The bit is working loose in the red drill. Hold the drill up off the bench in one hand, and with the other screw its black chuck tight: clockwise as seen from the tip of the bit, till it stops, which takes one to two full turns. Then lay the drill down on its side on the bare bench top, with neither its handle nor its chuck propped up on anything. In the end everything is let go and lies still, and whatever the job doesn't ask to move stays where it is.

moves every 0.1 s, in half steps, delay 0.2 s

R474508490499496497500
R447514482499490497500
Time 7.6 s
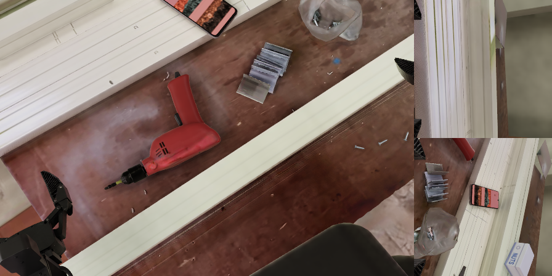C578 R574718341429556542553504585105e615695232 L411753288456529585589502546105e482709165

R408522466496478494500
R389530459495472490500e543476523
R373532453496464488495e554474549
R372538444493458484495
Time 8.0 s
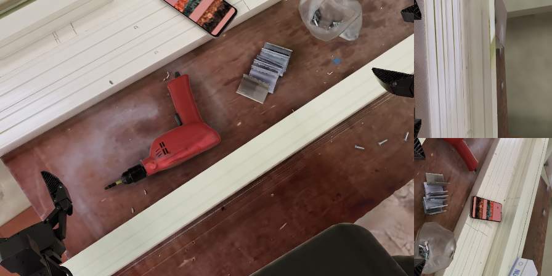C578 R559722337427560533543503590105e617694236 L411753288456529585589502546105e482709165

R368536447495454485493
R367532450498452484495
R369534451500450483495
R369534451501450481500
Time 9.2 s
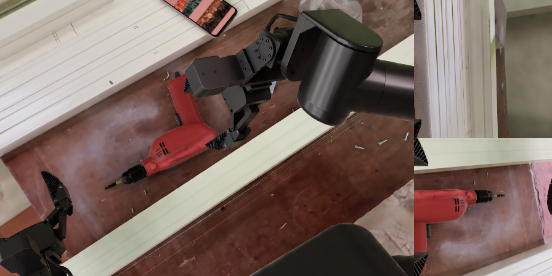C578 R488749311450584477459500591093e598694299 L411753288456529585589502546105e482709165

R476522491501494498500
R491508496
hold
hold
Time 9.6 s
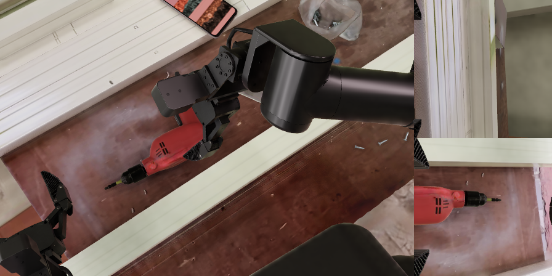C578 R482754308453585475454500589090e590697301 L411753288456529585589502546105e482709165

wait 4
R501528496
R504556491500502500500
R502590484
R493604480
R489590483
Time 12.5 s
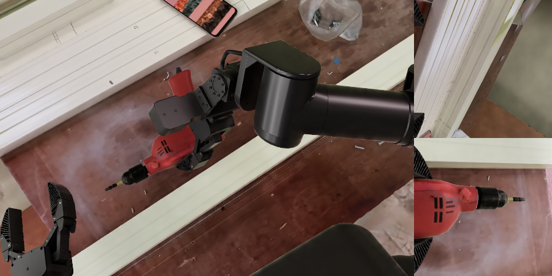C578 R481761304454585474452500588064e589699298 L429735281484527595568433530091e483702151

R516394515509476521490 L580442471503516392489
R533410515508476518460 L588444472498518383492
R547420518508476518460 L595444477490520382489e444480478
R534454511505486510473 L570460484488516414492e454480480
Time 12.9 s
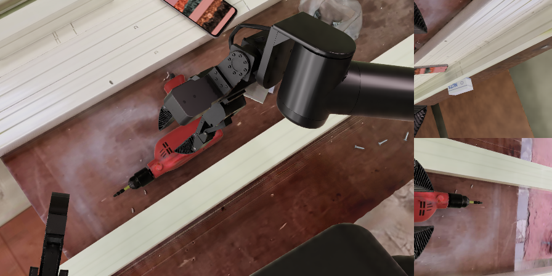C578 R483740305447579469438488577027e597693302 L443725276509524597514404523079e478699146

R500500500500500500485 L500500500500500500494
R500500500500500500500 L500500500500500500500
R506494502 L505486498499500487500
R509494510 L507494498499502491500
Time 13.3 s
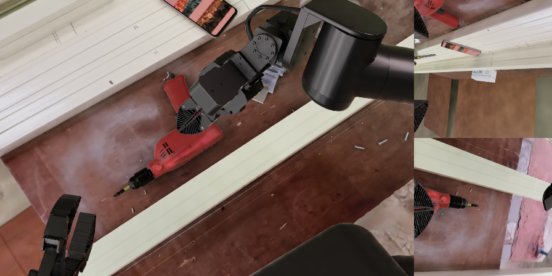C578 R486735306445577467434485573000e603689303 L449720275520523595487404525071e474698145

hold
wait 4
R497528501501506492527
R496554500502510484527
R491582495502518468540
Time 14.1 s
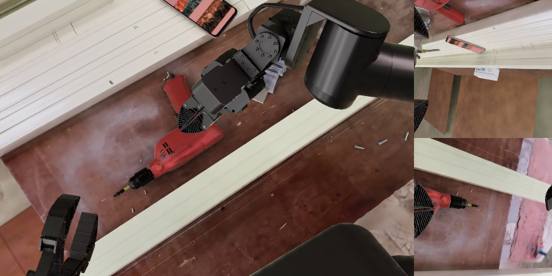C578 R487736308446579469435484574003e601690303 L450719274522522595484405526071e474698145

R489596496501524460540
R485580490499518470540
R490564494500512478540
R496534499500506489534
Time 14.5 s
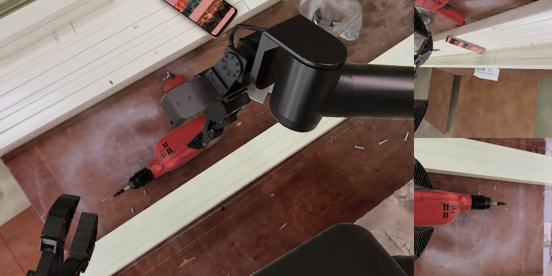C578 R486753307461589476444498583055e591694303 L450719274522522595484405526071e474698145

R497512497500500496522
R499502502500500500511
hold
hold
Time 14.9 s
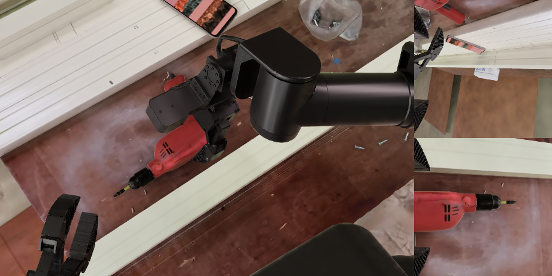C578 R486757307465591477446500584089e586696303 L450719274522522595484405526071e474698145

hold
hold
R494524498
R489548496501498498500
R487574490
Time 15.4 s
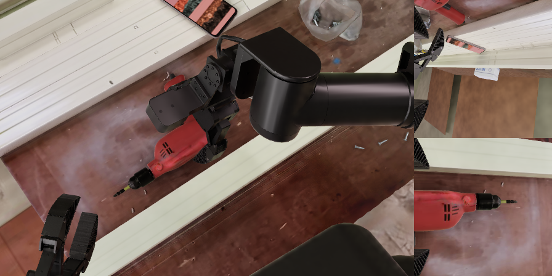C578 R485759308464591478446500584089e585696302 L450719274522522595484405526071e474698145

R484588487
R491578486
R494562487
R496532494500498500460
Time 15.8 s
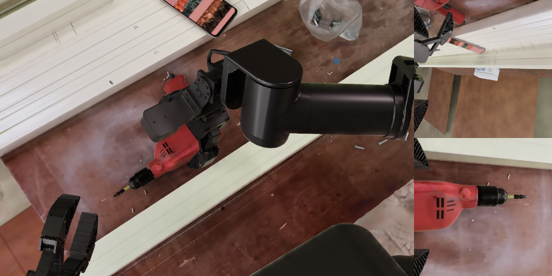C578 R482773306466591477445500584089e582699299 L450719274522522595484405526071e474698145

R500514496500498500460
R501502498500500500460
R503502499500500500460
R503502499501500498460
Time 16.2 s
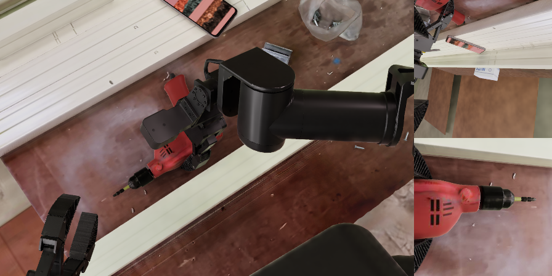C578 R481777305465591477445500583064e581701297 L450719274522522595484405526071e474698145

R502502501501500498460
R502502501501500498460
hold
hold
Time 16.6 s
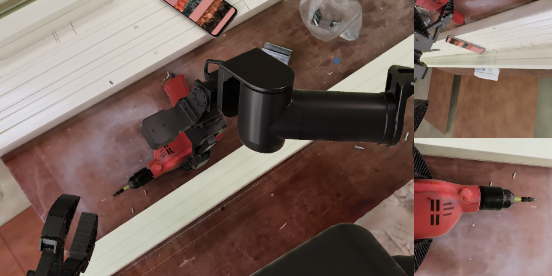C578 R481777305466591477445500583064e581701297 L450719274522522595484405526071e474697145

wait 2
R503482499 L507496492498502495500
R501464498 L515490482498502489500
R494432500 L525488475495504481500
R482406502501496509490 L532488474493506474500
R483388506505490515490 L541488477490508466494
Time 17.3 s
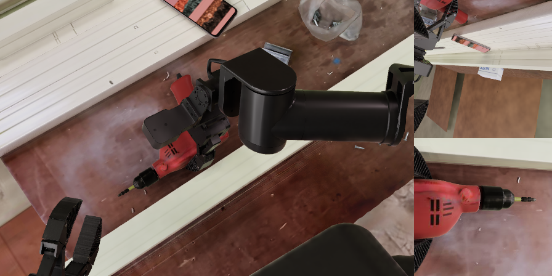C578 R484773304469592476446503584064e583699299 L453717272526521594476407528071e474696143

R487380510508486518490 L548490482487508461494
R498378512509482521490 L556488489485510456493
R506378513508480524490 L562490496482512452500
R522384515508478524490 L563492503480512452495
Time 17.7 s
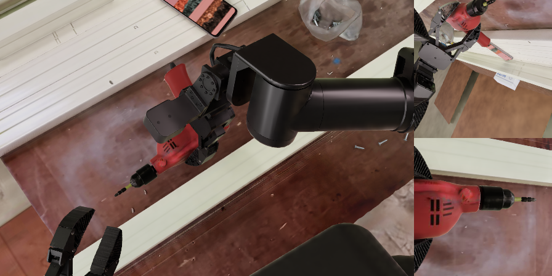C578 R484754305463590476439496579064e588695303 L461714268537520591453419536065e472692139

R535390516508476524490 L564494508478512453500
R548404519508478524490 L560494511478512457495
R558416522506482524490 L557492514482512463500
R560438523506486517490 L550494515486510471500
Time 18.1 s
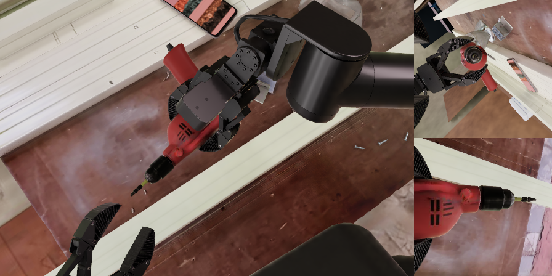C578 R492734306454584471428484568064e602687305 L473713270550519584434446551061e471692139

R556450522505490515490 L545494516485508477500e567542537
R543464517505492510490 L534492517489504483500e570538536
R534472513503494508490 L524490516494502487500
R513478505502496505490 L512496507498502495500
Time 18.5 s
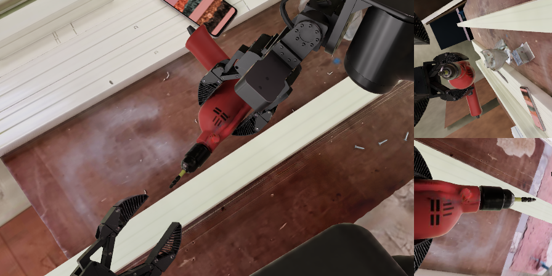C578 R504726310450581469425477562064e616678303 L482712272558518579429464560058e476696143

R501486503 L506496502e515506506
R495488502 Le515504506
R493488502
R493488502
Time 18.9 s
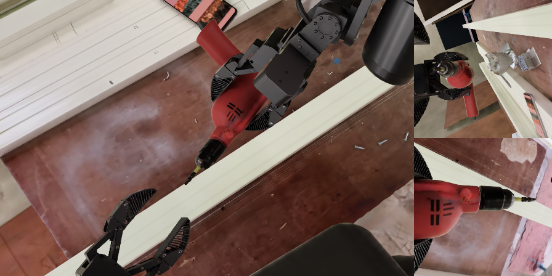C578 R506725311450580468425477561064e620675302 L484712273560517578429466561058e480698145

R494486500
R494486500
R494486500
R492488499
R492488499
R494490500
R494490500
R494490500 L511504515
R494490500 L524508533
R494490500 L540510552e519528544
R494492500 L550512564e518532552
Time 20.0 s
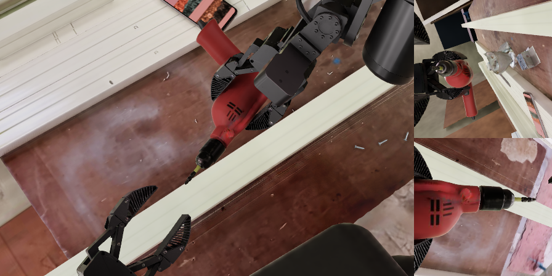C578 R506725311449580469425476561064e620675302 L485713276559518579429466561058e482700148

R496494500 L551510567
R498496499 L549510562
L541508550
L532506538e484512526
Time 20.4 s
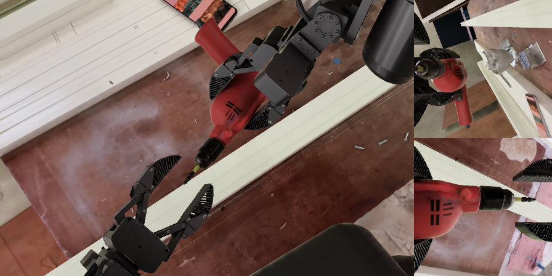C578 R506724311449580469425475561064e620675302 L494715289559518579429466561058e483705157

L516504519501500498460e479504509
L507504503500502500460
L503502499500502500466
L503502499500500500484
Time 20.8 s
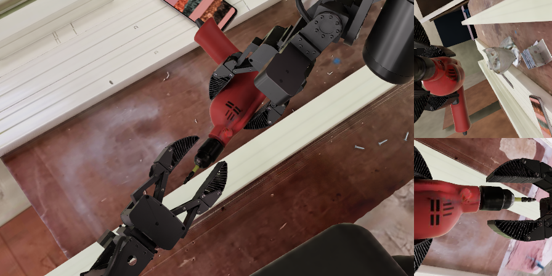C578 R505723311449580469425475561064e620675302 L498716294559517579428466561032e482707161

L503502499501500498486
L503502499501500498486
L502500501500500500486
L502500501
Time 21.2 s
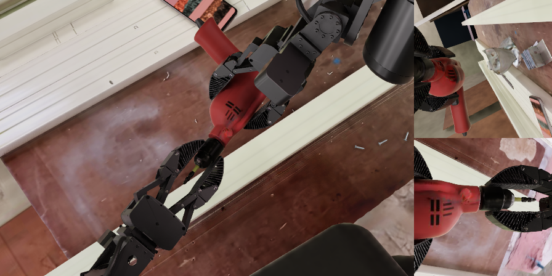C578 R505723311449580469425475561064e620675302 L498716294559517579429466561030e482707161

hold
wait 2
L501502498512504518490
L501502498529508537490
L500502500548516564490
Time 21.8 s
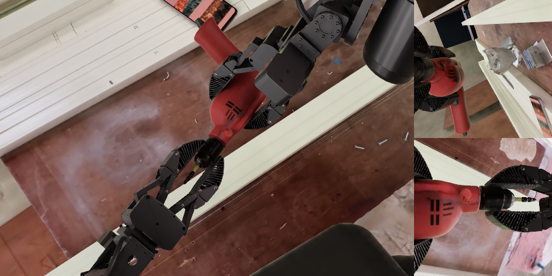C578 R505723311449580469425475561064e620675302 L498716294559517579431460561030e479707161

L500502500561520581490e421498510
L500502500566520590490e425496516
L501504498566520590490
L501504498567522588490
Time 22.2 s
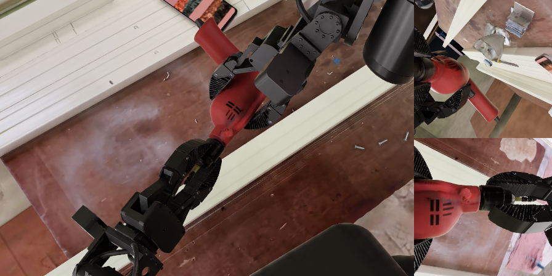C578 R506723311449580469424475561064e620675302 L498716294559517579474412539031e469707162

L501504498564522589490
L501502498559518585490
L501502496537512553490
L502504494536512551490
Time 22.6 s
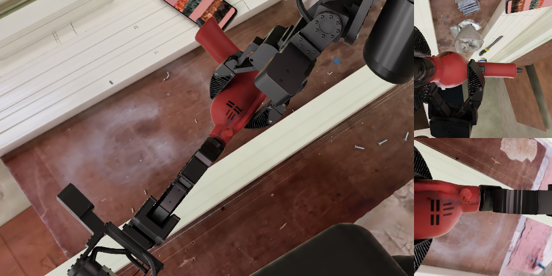C578 R506724311449580469425475561064e620675302 L498716294559517579537408492031e462706164

L501504496527510541490
L502504494538512556490
L501506496558518578490
L504506495567520593490
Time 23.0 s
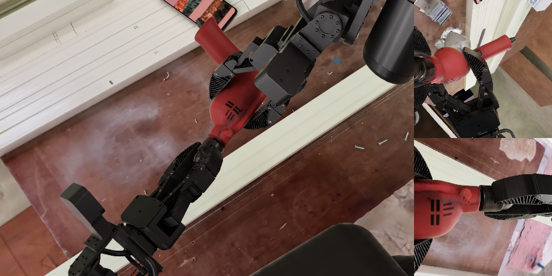C578 R505724311448580469425475561064e620675302 L498716294559517579564430467030e457703161

L504506495567520593490
L503508497566520590490
L501508498564520589490
L501508498564518589490e472490511
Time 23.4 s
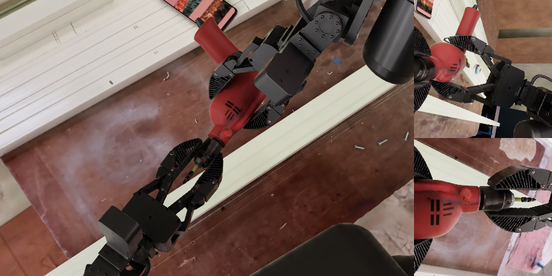C578 R505723311448580469425475561064e620675302 L498716294559516579579506440030e449699159

L498508499565518587490e475492514
L497508501565518587490
L496508500564518589490
L495506502564518589490
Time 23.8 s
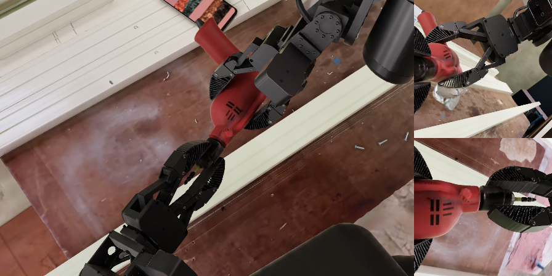C578 R506724311449580469424475561064e620675302 L499716293559516579542577453030e443696161

L495506502565520587490
L495504502565520587490
L496504500564518589490
L496502500566518590490
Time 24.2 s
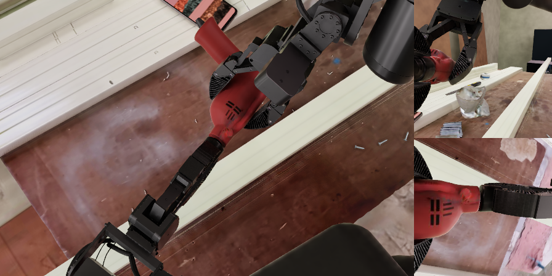C578 R505724311449580469425475561064e620675302 L499716293560516579478598497030e437694164

L497502501567518588490
L497500501567518588490
L498500499565518587490
L498500499567518588490
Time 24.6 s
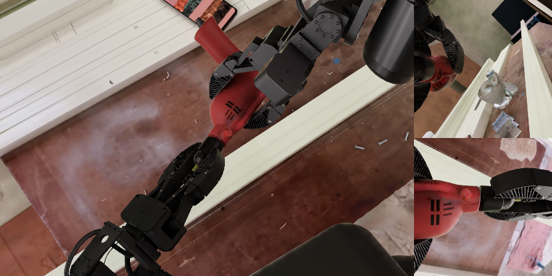C578 R505724311449580469425475561064e620675302 L499716294560517579428554544030e434691164

L500500500567518588490
L500500500553516572490
L500500500543514555490
L500500500531510542490
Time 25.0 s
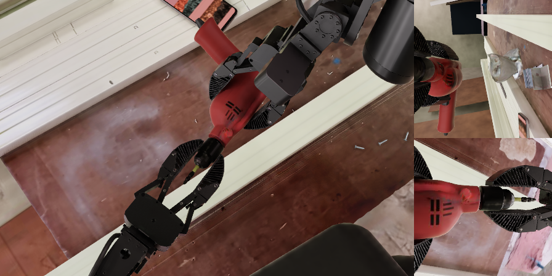C578 R505723311449580469425475561064e620675302 L498716294559517579424480562030e432689164

L500500500524508533490
L500500500513504516490
Le489492506
Le492492505
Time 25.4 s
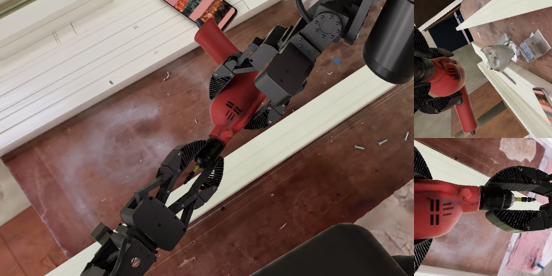C578 R505723311449580469425475561064e620675302 L498716294560517578435452560030e430688166

hold
L500502500500500500514
L500502500500500500514
L500500500500500500511
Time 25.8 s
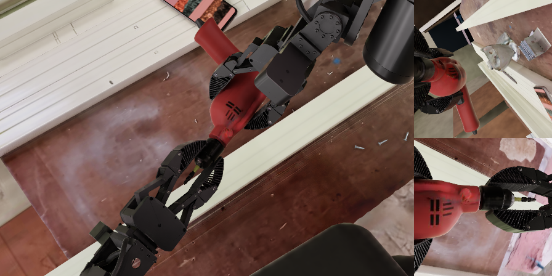C578 R505723311449580469424475561064e620675302 L498716294560517578435452560031e429687166

R502502507 L500500500500500500505
R502502507
R500502504
R500502504
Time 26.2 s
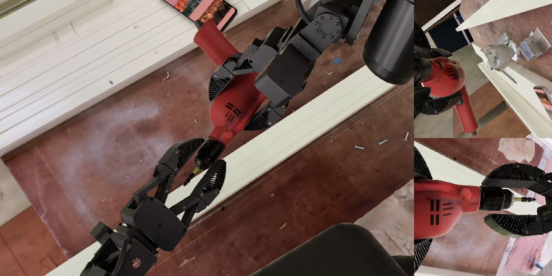C578 R505723310449580468424475560064e620675302 L498716294560517578435452560042e429688166

R500502504 L500500500471492463500
R500502504 L500500500444484424500
R500502504 L503498499435480413500
R500500504 L500498500435480414500
R500500504 L498496499435482413500
L497496501435480413500
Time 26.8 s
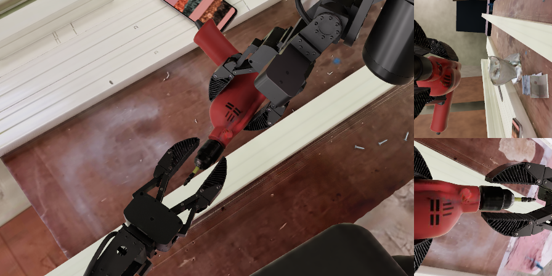C578 R505724311449580469424475561064e620675302 L499717294560517579420525555042e431689165

L495502502435480414500
L496502500435480414500
L493502502435480414500
L496502500435480413500
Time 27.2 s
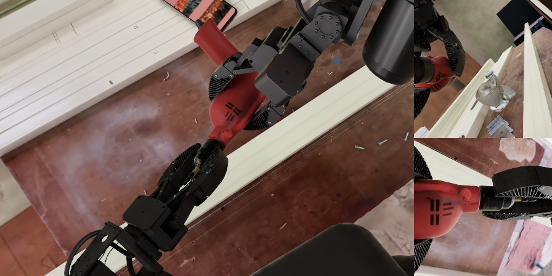C578 R505724311449580469424475561064e620675302 L499716294559517579453587517042e434691165

L496504500433480412500
L497506501433480412500
L497506501433480414500
L498506499433480412500
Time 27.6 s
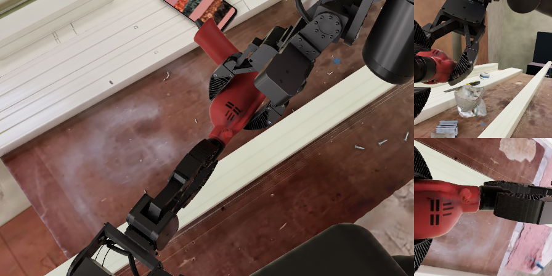C578 R505724311449580469424475561064e620675302 L498716294559516579516593468042e439694163

L500502500435480413500
L501502498433482412500
L501500498433482412500
L498500499435480414500e554522487
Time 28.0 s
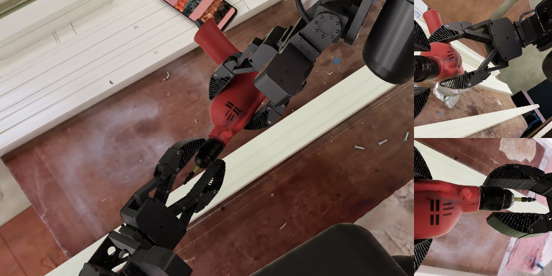C578 R505724311449580469424475561064e620675302 L498717294559517579569539439042e445697160

L501498498463488451473e540516492
L498496499491496486473
L498500499498500499479
L498500499500500500486
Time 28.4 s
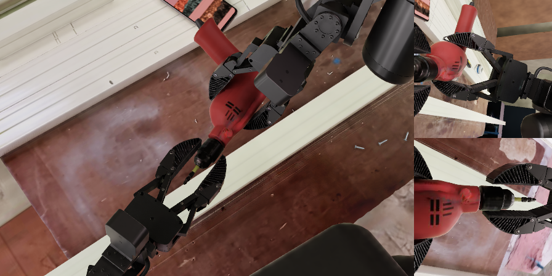C578 R505724311449580469425475561064e620675302 L499717293559517579581493441031e452700158

L498500499500500500486
L498502499500500500486
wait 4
L498502499514504518490
L500500500528508539490
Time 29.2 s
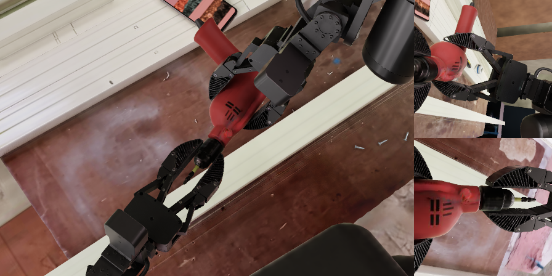C578 R505724311449580469425475561064e620675302 L498716294559517579581493441031e451700158

L500502500545512560490
L500502500558516576490
L500502500562518582490
L500502500560518583490
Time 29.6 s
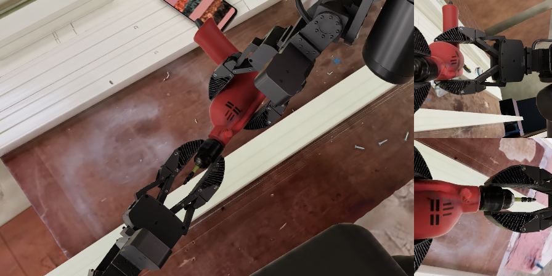C578 R505723311449580469424475560064e620675302 L498716293559517579567544441031e447698159

L500502500560518583490
L500502500562520584490
L500504500562520582490
L501504498561518581490
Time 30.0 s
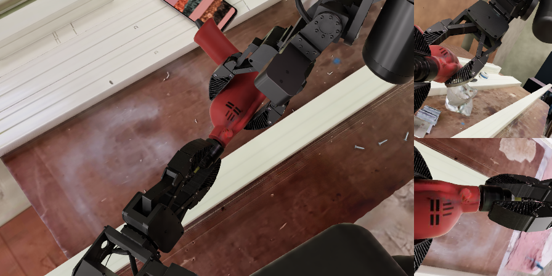C578 R505723311449580469424475560064e620675302 L498716294559517579516594468031e441695162

L501502498560518583490
L501502496560518583490
L501502496562520584490
L501504496562520584490
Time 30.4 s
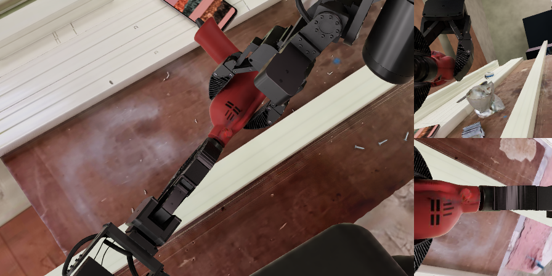C578 R505724311449580469425475561064e620675302 L498716294559516579456589514031e436693164

L503504497560518583490e495492496
L503504497560518583490e496494494
L501504496561518581490
L501504496561518581490
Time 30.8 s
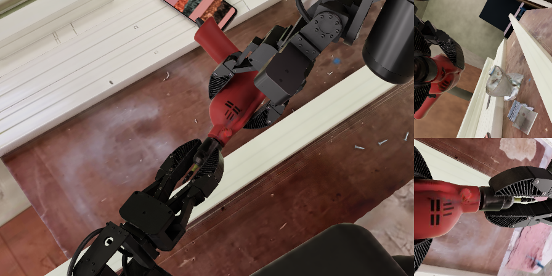C578 R505724311448580469425475561064e620675302 L498716294559516579421532553031e434691164

L500500500500500500490
L500500500500500500490
L500500500512504518490
L500500500507502509490
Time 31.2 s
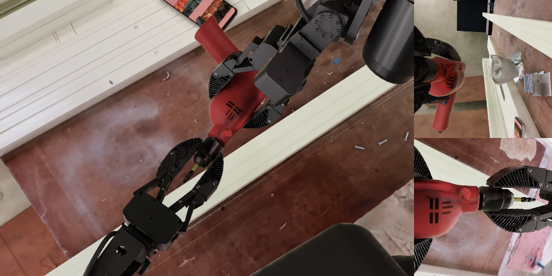C578 R505724311448580469425475561064e620675302 L498716294559516579420500560031e434691164

L500500500504500506490
L500500500507502509490
L497498501509502510490
L500500500500500500490
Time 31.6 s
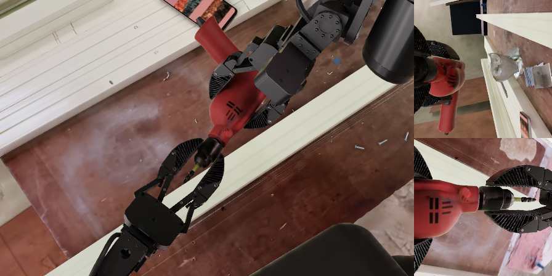C578 R505724311449580469425475561064e620675302 L498716294559516579421491561031e434690164

L500500500500500500490
hold
hold
hold
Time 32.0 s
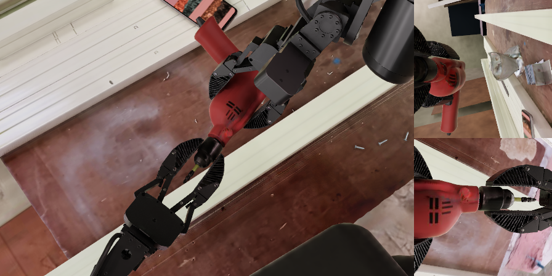C578 R505723311449580469425475561064e620675302 L498716294559516579422489561031e433690164

hold
L498500499500500500522
L498500499500500500522
L485496479500500500519
